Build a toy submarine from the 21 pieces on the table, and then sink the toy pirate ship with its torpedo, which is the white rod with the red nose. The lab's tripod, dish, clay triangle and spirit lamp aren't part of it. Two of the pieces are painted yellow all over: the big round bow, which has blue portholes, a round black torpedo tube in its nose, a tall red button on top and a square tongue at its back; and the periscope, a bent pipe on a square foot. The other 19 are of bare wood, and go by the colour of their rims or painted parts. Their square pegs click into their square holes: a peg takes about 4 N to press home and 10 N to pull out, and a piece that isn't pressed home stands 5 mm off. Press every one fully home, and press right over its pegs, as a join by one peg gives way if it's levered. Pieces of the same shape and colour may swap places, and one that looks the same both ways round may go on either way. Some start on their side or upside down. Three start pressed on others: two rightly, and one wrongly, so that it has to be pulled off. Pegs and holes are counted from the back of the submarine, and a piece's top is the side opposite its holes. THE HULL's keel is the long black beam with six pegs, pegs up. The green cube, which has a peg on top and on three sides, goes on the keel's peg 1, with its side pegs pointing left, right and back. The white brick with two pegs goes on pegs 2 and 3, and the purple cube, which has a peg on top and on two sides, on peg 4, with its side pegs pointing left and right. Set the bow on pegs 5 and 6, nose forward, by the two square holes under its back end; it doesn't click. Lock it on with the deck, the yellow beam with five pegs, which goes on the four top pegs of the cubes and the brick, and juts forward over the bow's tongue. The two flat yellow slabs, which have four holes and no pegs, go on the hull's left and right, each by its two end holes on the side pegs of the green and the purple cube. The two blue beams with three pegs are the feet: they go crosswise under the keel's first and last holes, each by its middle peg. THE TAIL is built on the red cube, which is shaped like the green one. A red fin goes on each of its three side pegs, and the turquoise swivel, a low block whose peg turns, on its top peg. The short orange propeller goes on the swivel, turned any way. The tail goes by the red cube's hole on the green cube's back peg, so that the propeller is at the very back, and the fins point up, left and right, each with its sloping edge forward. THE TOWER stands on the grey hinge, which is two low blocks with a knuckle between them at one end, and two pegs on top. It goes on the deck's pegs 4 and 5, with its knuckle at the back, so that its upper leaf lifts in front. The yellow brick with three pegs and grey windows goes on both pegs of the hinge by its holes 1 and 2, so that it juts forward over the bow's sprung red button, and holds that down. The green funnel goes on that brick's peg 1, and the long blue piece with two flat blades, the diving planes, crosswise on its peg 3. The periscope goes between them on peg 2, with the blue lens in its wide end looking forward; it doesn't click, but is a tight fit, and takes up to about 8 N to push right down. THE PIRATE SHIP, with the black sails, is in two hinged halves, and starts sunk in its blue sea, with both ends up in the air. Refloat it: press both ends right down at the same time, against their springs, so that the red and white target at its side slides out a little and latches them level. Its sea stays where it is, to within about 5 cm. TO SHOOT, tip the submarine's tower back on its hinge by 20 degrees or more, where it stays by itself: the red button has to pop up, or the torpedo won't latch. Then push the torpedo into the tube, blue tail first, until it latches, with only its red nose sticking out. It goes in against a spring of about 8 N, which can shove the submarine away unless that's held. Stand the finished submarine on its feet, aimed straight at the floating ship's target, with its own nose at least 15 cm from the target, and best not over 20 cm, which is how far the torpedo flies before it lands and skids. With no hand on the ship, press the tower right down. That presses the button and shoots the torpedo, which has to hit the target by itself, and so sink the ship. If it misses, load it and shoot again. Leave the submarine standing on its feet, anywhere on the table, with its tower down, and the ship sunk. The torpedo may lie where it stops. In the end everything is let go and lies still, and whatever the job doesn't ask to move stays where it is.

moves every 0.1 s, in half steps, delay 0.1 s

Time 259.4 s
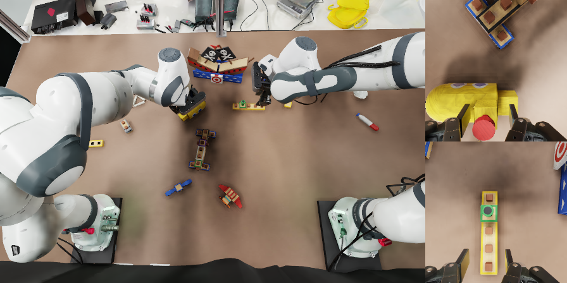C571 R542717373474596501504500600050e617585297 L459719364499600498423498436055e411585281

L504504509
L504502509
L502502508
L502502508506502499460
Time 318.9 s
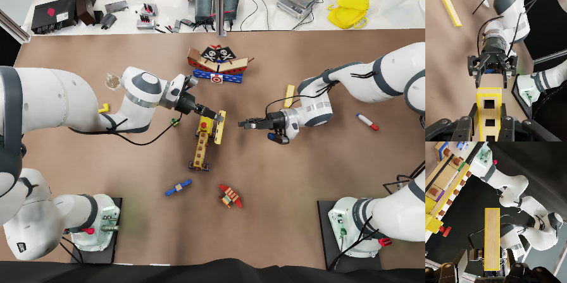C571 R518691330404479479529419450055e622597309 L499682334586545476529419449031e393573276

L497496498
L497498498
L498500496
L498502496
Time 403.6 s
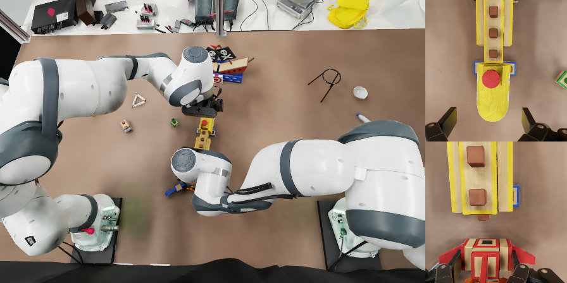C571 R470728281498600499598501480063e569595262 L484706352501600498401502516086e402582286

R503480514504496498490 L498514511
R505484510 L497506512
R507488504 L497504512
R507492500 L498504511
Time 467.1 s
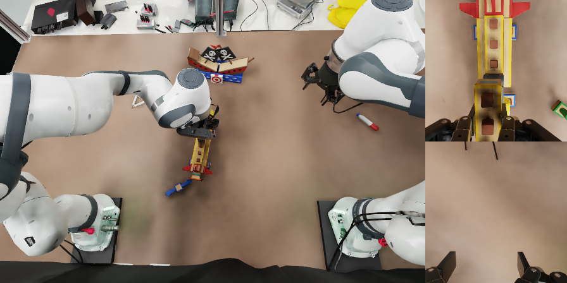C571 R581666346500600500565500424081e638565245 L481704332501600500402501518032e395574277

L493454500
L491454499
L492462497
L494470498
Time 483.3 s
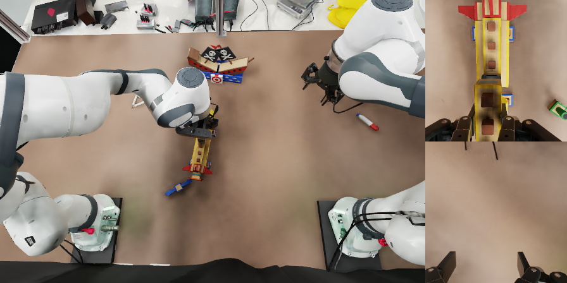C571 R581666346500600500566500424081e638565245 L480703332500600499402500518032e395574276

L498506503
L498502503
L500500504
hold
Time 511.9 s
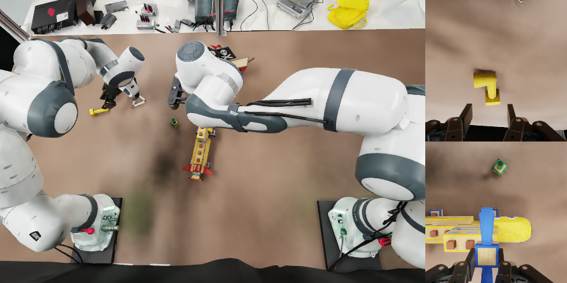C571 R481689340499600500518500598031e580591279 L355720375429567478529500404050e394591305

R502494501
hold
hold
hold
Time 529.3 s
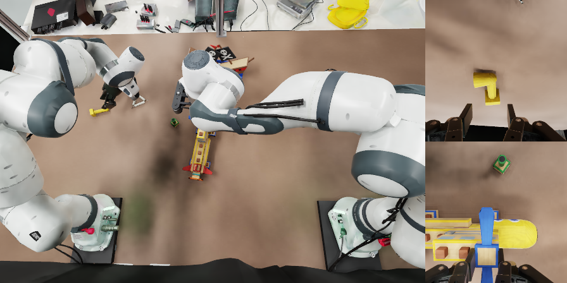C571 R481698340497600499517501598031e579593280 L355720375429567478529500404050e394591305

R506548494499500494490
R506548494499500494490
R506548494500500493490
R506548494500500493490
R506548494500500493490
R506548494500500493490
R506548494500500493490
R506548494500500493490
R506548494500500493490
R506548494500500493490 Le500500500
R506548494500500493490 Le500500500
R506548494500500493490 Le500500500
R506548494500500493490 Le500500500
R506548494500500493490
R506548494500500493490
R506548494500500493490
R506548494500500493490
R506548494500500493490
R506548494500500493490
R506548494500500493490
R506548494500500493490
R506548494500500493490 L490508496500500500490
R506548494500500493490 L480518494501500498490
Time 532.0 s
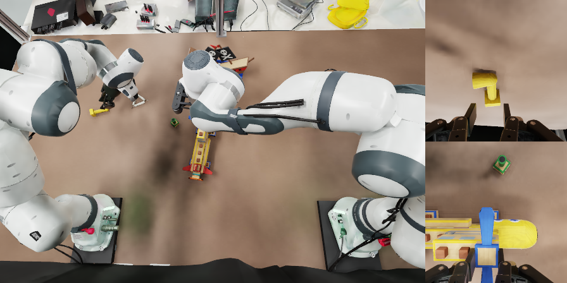C571 R481698340497600499517501598031e579593280 L353722375429566477530500405040e394592306

R506548494500500493490 L465532487503504492500
R506548494500500493490 L468528487503504492500
R506548494500500493490 L470526488503506495500
R506548494500500493490 L471524489503506495500
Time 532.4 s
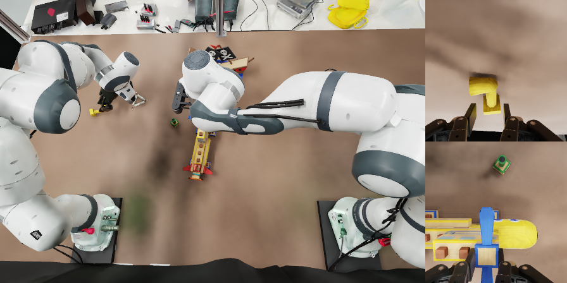C571 R481698340497600499517501598031e579593280 L349727374430568477531499405040e393593307

R506548494500500493490 L470524491502506497500
R506548494500500493490 L470522491502506497500
R506548494500500493490 L472522492502506497500
R506548494500500493490 L474520493503506495500
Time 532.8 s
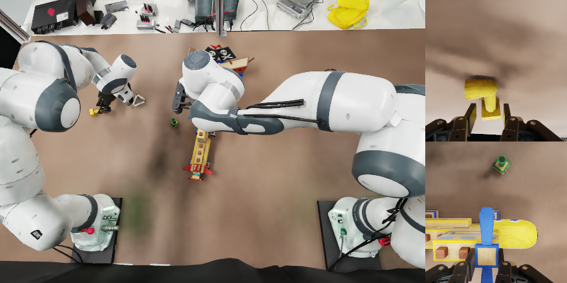C571 R481698340497600499517501598031e579593280 L346730372431569477531499405040e392594308

R506548494500500493490 L478516493502506497500
R506548494500500493490 L481514493502506497500
R506548494500500493490 L481514493502506497500
R506548494500500493490 L483514494502506497500
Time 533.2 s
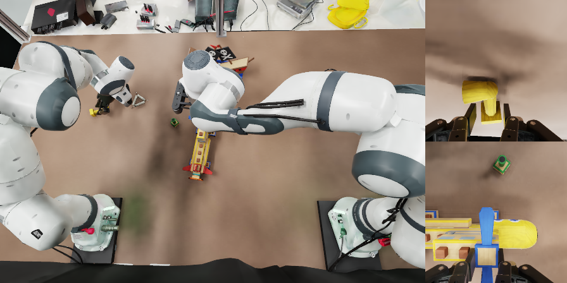C571 R481698340497600499517501598031e579593280 L343732372431569477531499405040e392594309

R506548494500500493490 L481514493502506497500
R506548494500500493490 L483512494502506497500
R506548494500500493490 L484510495502506497500
R506548494500500493490 L487508494502506497500
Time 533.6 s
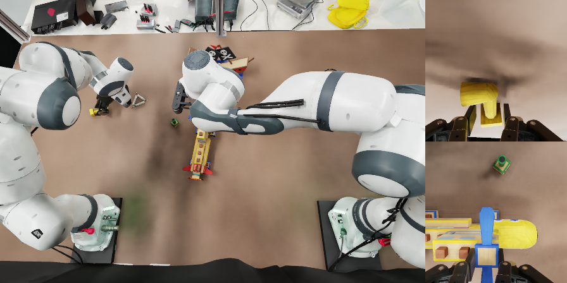C571 R481698340497600499517501598031e579593280 L342733372432569477531499405040e392595309

R506548494500500493490 L489506495502506497500
R506548494500500493490 L492506495502506497500
R506548494500500493490 L492506495502506497500
R506548494500500493490 L493504493502504497460
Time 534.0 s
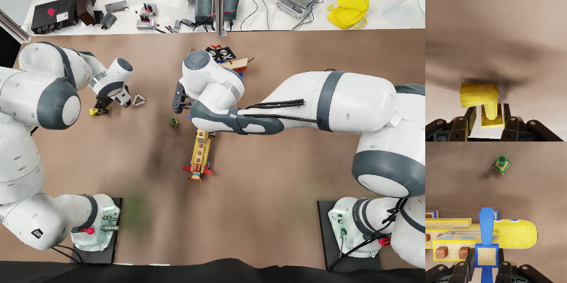C571 R481698340497600499517501598031e579593280 L342733372432570478530499405040e391595309

R506548494500500493490 L497500493502502497460
R506548494500500493490 L500496496501500498462
R506548494500500493490 L504492498503500499479
R506548494500500493490 L506492499503500499483
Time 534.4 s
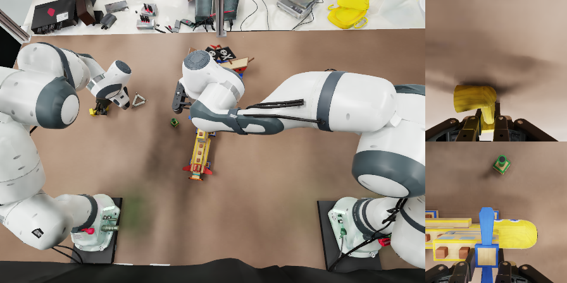C571 R481698340497600499517501598031e579593280 L340735371432570480528499404017e391594310

R506548494500500493490 L506494499503498499483
R506548494500500493490 L504496498500498500483
R506548494500500493490 L504498498
R506548494500500493490
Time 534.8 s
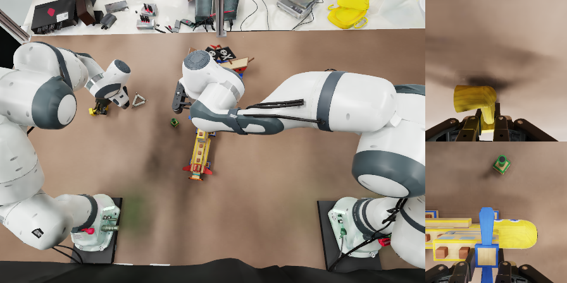C571 R481698340497600499517501598031e579593280 L340733371432571480528500404017e390593309

R506548494500500493490
R506548494500500493490
R506548494500500493490
R506548494500500493490
R506548494500500493490
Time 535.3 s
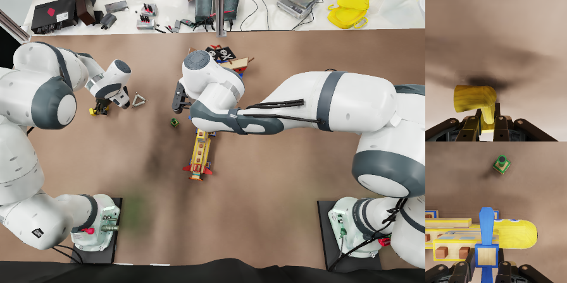C571 R481698340497600499517501598031e579593280 L341734371432571480528500404017e390593309

R506548494500500493490
R506548494500500493490
R506548494500500493490
R506548494500500493490
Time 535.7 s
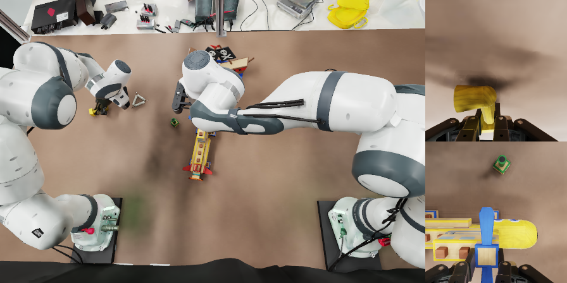C571 R481698340497600499517501598031e579593280 L341733371432570480528500404017e390593309

R506548494500500493490 L501502503
R506548494500500493490 L501502503
R506548494500500493490 L500502504
R506548494500500493490 L500502504
R506548494500500493490 L500502504
R506548494500500493490 L500502504
R506548494500500493490 L501502503
R506548494500500493490
R506548494500500493490
R506548494500500493490
R506548494500500493490
R506548494500500493490
R506548494500500493490
R506548494500500493490
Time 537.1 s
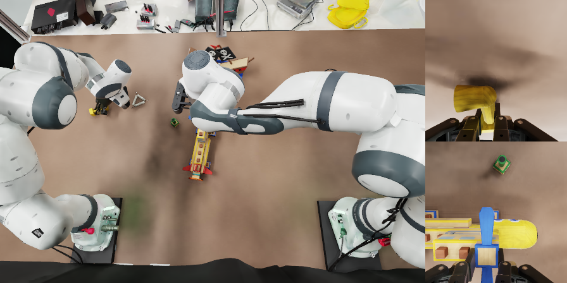C571 R481698340497600499517501598031e579593280 L341734371432570480529500404017e390594309

R506548494500500493490
R506548494500500493490
R506548494500500493490
R505536496500500496490 L500478500
R502524497 L500456500
R501512498499500497490 L527426506502502494490
R500500500500500500490 L556400512503504488490
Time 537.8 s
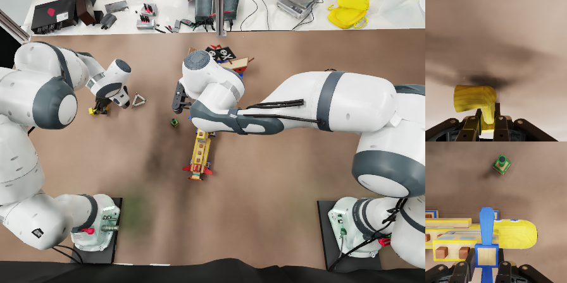C571 R481698340497600499517501598031e579593280 L341733371432570479529500404017e390594309

R499500502500500500514 L604392519506510475490
R501500503500500500507 L642394522509512468490
R501500503500500500507 L666406523511516457490
L672420520510518452490
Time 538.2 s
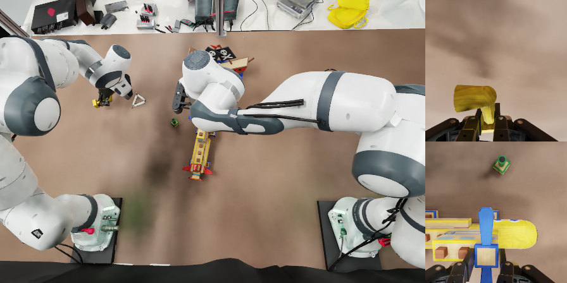C571 R481698341497600499517501598038e579593280 L355720377439578484527501404017e387585301

R499480497 L670432521510520447490
R500458500 L667440524511520443490
R512418500 L667444524513522439490
R527382498 L667446524512522437490
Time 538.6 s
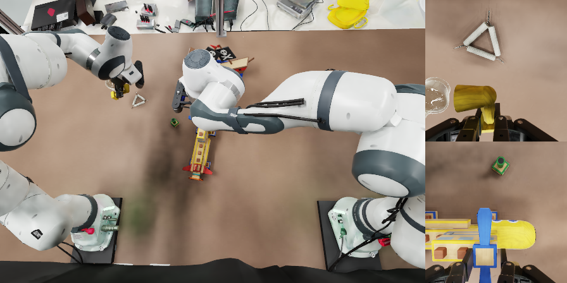C571 R481698341496600499517501598038e580593280 L379711381458590491520499402017e385578293

R581374500499506497500 L666442511511524434490
R627382498498512496500 L665440498513524432490
R670414497498516496500 L660436476511522431490
R698442491496520495500 L655434454510522433490
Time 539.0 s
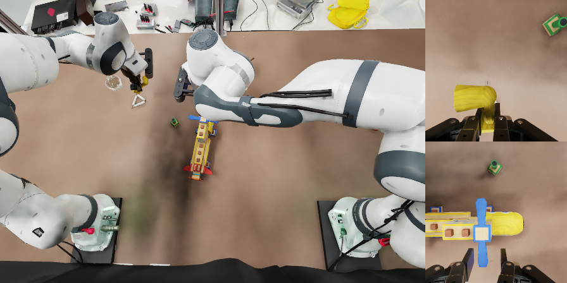C571 R485683343495600500519500598038e585586278 L407703384491600497510498401017e382575288

R710462487496522495500 L643434428507522433490
R708470483498524496500 L634434410509522434490
R701472483498526499500 L619436391507520438490
R694470482500526500500 L606438378505518439490
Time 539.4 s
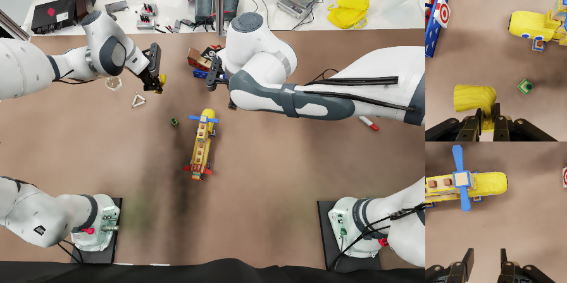C571 R512676346499600499529501596038e601575271 L434694378529596496498497400017e379572283

R692470482502528501500 L593440365504516446490
R689468483502528501500 L586442358502514449490
R685468485502526501500 L580446352500514455490
R681468488503524499500 L580448349499514457490
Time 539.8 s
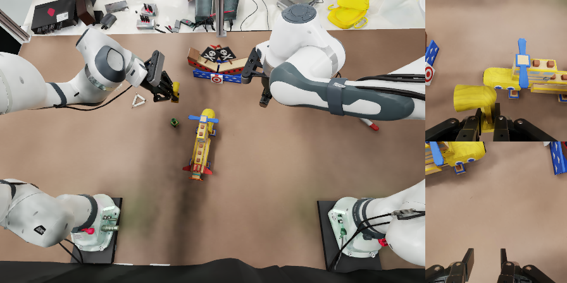C571 R543672346500600498544502590038e617567260 L457684359561579491488499401017e377568273

R666472490503518499500 L573458359498512466490
R653474491504514498500 L564466370499508471490
R632478490505510496500 L547490397500506481490
R615480491503508495500 L531510418500504488490
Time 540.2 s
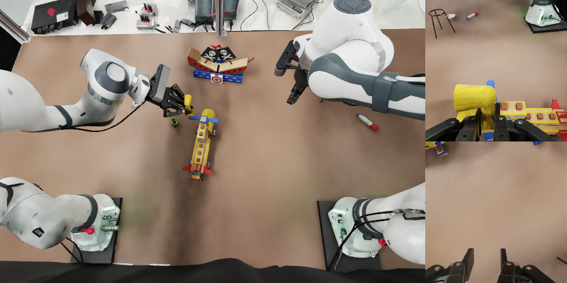C571 R566669347498600498553502585038e628565251 L472677340575564486481500402017e375566265

R590482489503506495500 L509530449
R573482490503504495500 L493540474
R552486488 L485536490
R538488489 L483532496504498505490
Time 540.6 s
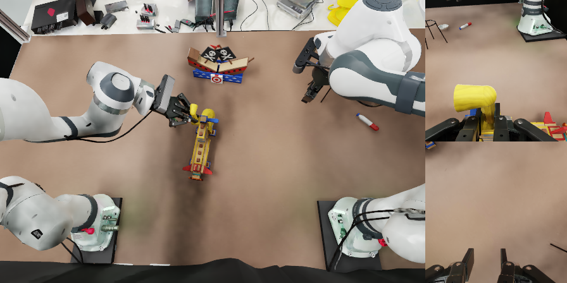C571 R577668347497600499557502582038e633564246 L477679332578560483479500402017e375566264

R528490489502498494500 L484526499504496505490
R524490492502498494500 L484520499504496505490
R523490493502498494500 L484518499504496505490
R519490493 L484518499504498505490
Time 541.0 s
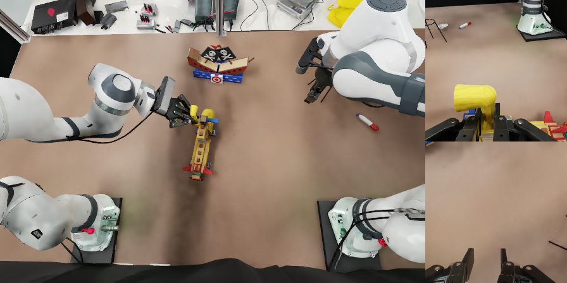C571 R579668346498600500556501583038e635565245 L476680332578560483479500402017e376566265

R512490493 L486516496
R506494494 L489510495
R500498496 L493504496
hold
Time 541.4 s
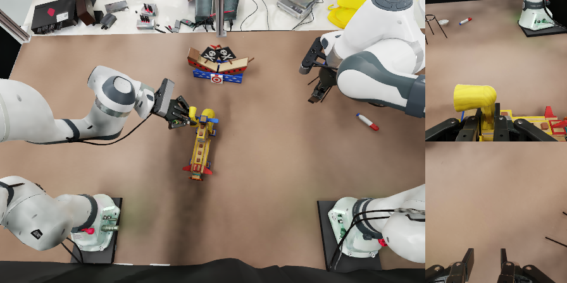C571 R582666345500600500556500583038e636565244 L475683332577562485480501402017e376566265

R496504500 L497496501
R494502501 L499494502
R494502501 L499494502
R496502502 L500494500
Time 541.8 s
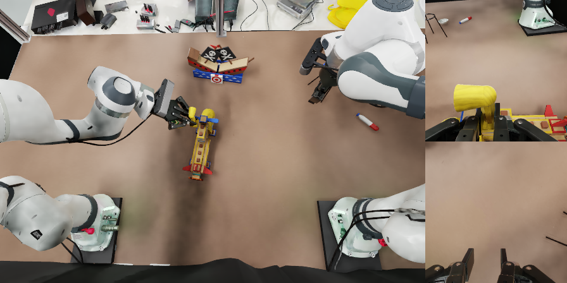C571 R582666345500600500556500583038e636565243 L475683332577562485480501402017e376566265

R498502503 L501494498
R500502504 L501494498
R500502504 L501494498
R500502504 L500496500
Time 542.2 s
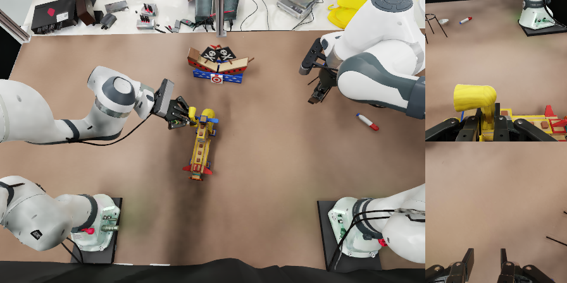C571 R582666345500600500556500583038e636565243 L475683332577562485480501402017e376566265

R498502503
R498500503
R498500503
R498500503
R498500503
R498500503
R498500503
R498500503 Le500500500
R498500503 Le500500500
R498500503 L500500500e500500500
R498500503 Le500500500
hold
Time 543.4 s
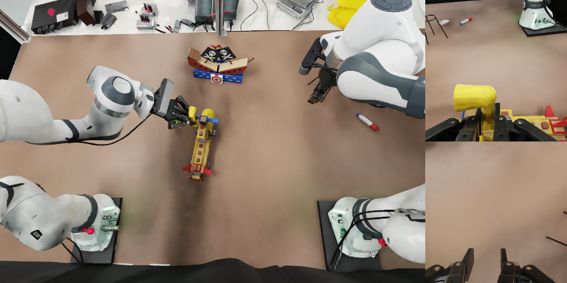C571 R581667345500600500556500583038e636565244 L475682332577562485480501402017e376566264

hold
hold
hold
hold
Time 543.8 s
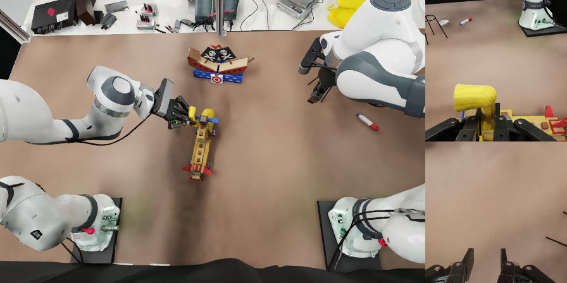C571 R581667345500600500556500583038e636565244 L475682332577562485480501402017e376566264

hold
hold
hold
L514508497
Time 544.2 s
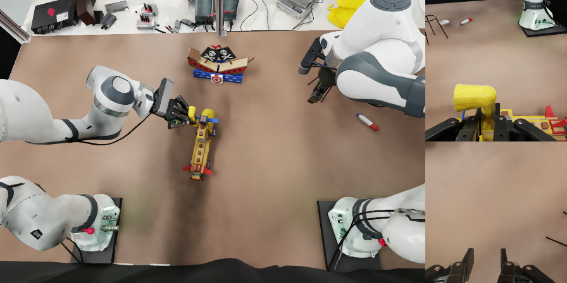C571 R581667345500600500556500583038e636565244 L474682332577562485480501402017e376566264

L524516496500498500490
L531520496
L535526501500494500490
L531528508502494501490
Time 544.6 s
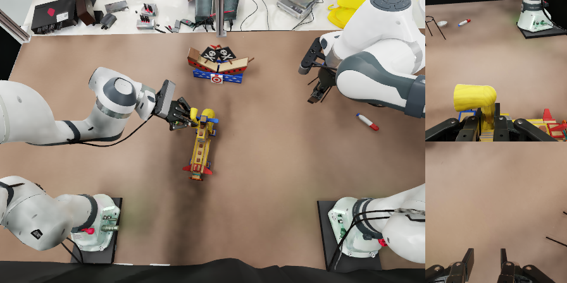C571 R581667345500600500556500583038e636565244 L477682330577561484480500402017e376566264

L529526511
L524520515
L521516516
L520512517
